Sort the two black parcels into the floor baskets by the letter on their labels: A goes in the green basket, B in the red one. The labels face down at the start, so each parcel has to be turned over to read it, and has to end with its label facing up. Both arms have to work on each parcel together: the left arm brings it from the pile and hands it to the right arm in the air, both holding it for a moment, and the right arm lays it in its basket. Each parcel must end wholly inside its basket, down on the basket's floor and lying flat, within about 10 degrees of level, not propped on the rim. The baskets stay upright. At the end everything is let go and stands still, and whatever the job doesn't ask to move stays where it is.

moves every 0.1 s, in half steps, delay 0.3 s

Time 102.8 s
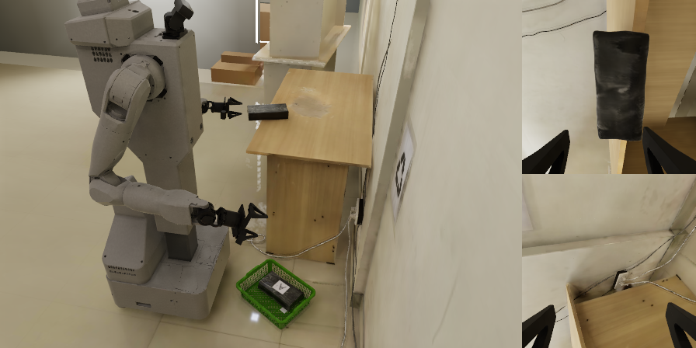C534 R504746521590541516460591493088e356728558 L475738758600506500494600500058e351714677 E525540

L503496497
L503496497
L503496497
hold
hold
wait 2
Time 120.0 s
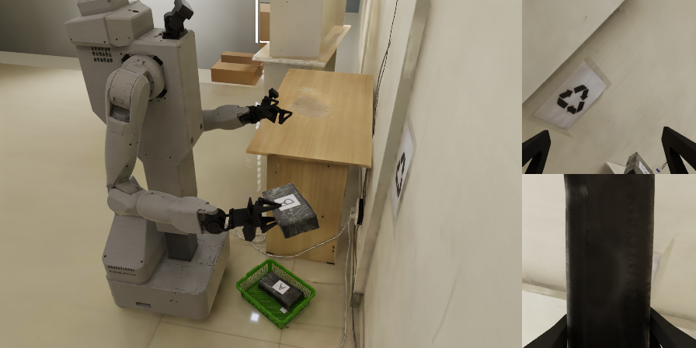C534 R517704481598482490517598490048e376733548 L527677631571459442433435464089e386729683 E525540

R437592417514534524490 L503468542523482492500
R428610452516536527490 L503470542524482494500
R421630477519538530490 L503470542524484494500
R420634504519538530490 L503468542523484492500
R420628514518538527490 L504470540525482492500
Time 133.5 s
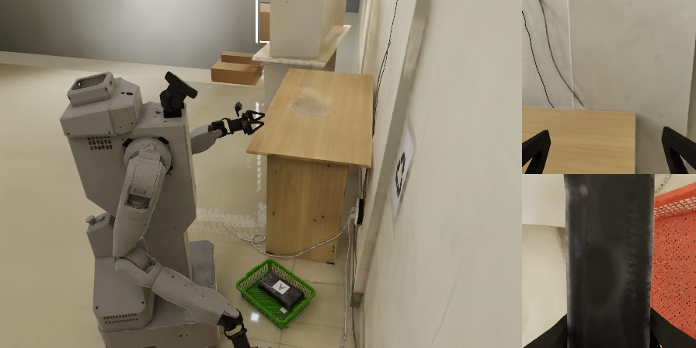C534 R497857439538563433446574539048e382786515 L505707663596474497497501400089e360778650 E525540

B502479517
B502484512
B501490507
B501494503
hold
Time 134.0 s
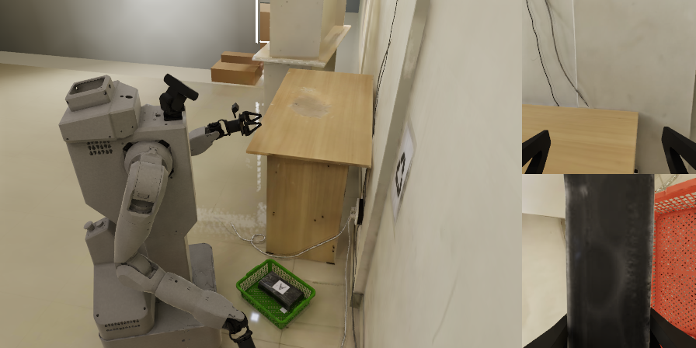C534 R504857437541563434444574537048e385786508 L501707661597474501501501400089e357778643 E525540

hold
hold
hold
E174600
E174600
E211554
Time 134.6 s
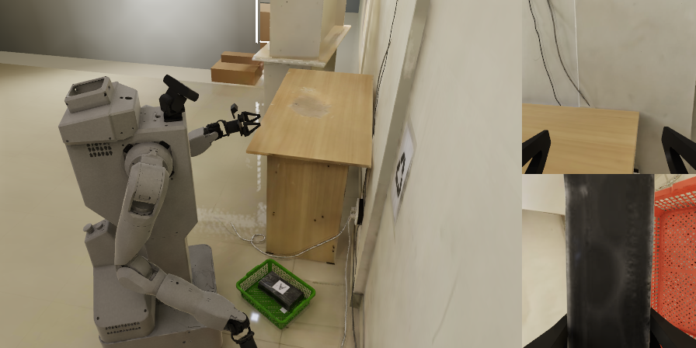C534 R505857437541563435444574537048e386786506 L501707660597474502502501400089e357778641 E515544

E283509
E355500
E427500
E481500
hold
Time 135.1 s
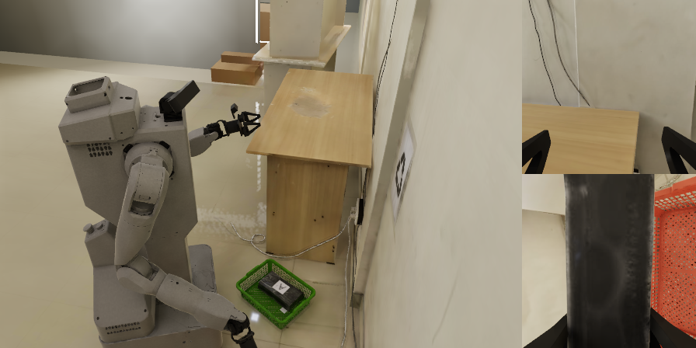C534 R505857437541563435444574537048e386786506 L501707660597474502502501400089e357778641 E472560

hold
R504524498502500504490
R505544497504502507490
R514572497506502511490
R521592498509502513490e559516461
R527594495508502511490e565516460
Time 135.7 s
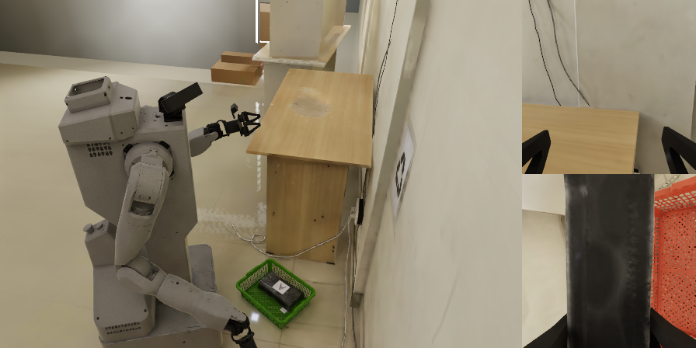C534 R504861437540565435442572537048e388786505 L501707660597474502502501400089e357778641 E460560

R524586480503500510490
R524580480
R521584493502500504490
R519584497
R519582494
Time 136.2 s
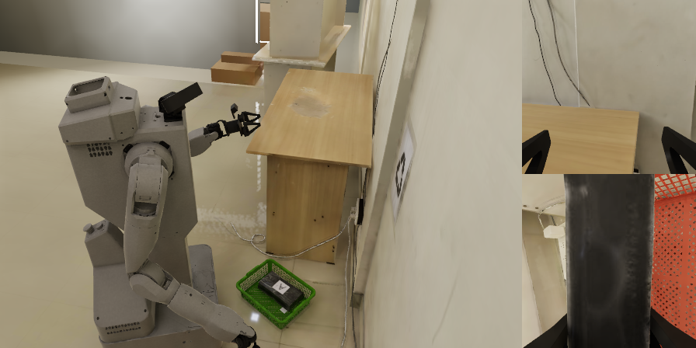C534 R507884436532571438436565541048e402789500 L501707660597474502502501400089e357778641 E460560

R520570491
R519558492
R519544492
R517538493
R515528494
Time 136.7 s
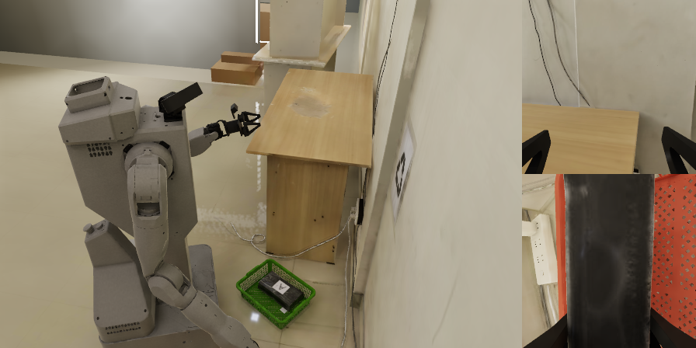C534 R509903435532572438435564541048e418789499 L501707660597474502502501400089e357778641 E460560

R513522495
R511510494
R505504497
R499504498
R498506501
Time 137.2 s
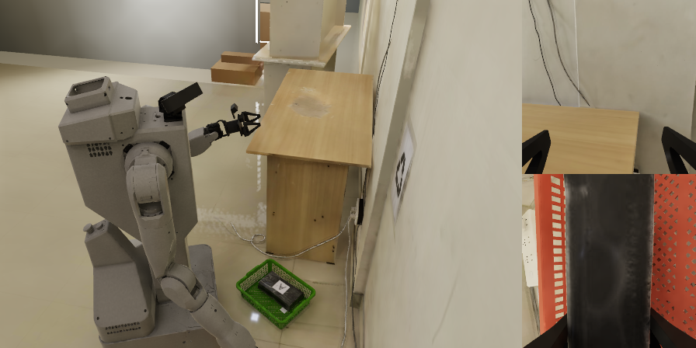C534 R512909434532572438435564541048e428788497 L501707660597474502502501400089e357778641 E460560

R500506500
R497506499
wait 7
R505500497500500500540
R509500495501500502540
R516498491504500503537
R518498488502500504517
R520498487502500504500
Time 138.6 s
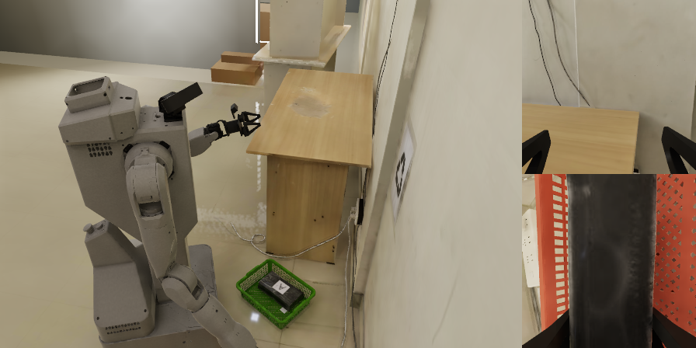C534 R512909433532572439435564542072e430788496 L501707660597474502502501400089e357778641 E460560

R523498488
R515512494504500507500
R506524499506500511500
R501532502509500513500
R502532504509498513500
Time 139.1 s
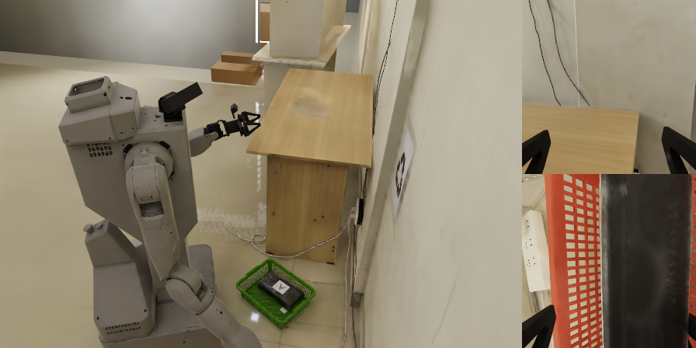C534 R516909430529575440434561544088e435787494 L501707660597474502502501400089e357778641 E460560

R490526510508498511500
R483516514505500509500
R469502523504500507500
R453496530505500509500
R447478529504498507500
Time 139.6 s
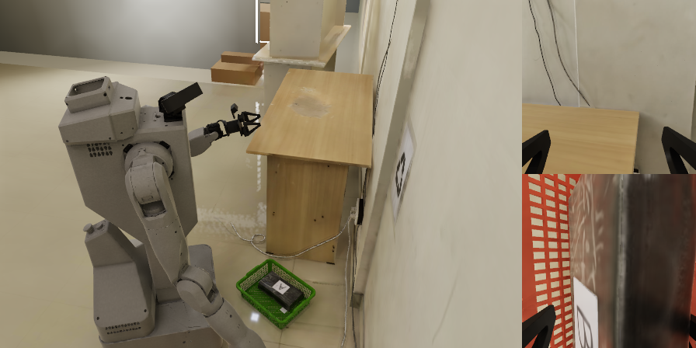C534 R516914431521581446428550548088e441785491 L501707660597474502502501400089e357778641 E460560

R452462524501498506500
R459440513
R472428511
R477414508499500498500
R476406506496500497500
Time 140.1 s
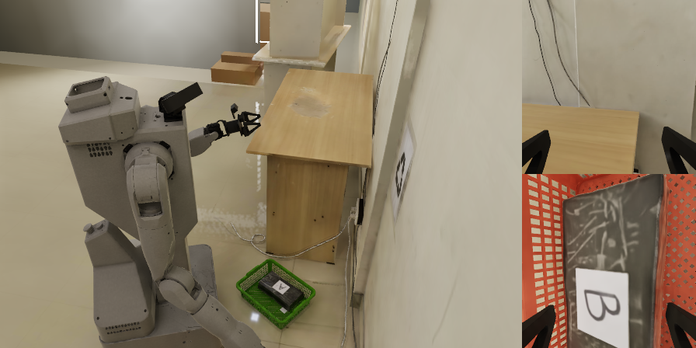C534 R508905437517584449425545549088e422789494 L501707660597474502502501400089e357778641 E460560

R474396507493500490500
R471392513491500487500
R468390517487500480500
R471386513481500474500
R474410512483502477500
